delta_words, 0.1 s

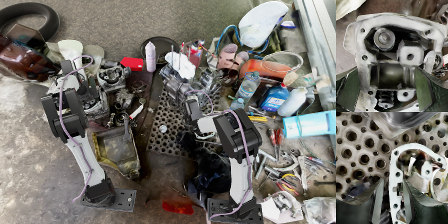R 151 935 520, 5 74 67, 98 -18 13, 31. L -380 856 591, -8 90 43, 96 -5 28, 79. Camera 1012, 2 85 52, 100 -2 0

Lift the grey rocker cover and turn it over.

R right 3 down 21 near 16 tipnear 2 cw 1 tipright 2 close 1 L left 2 down 8 away 3 tipaway 0 close 41
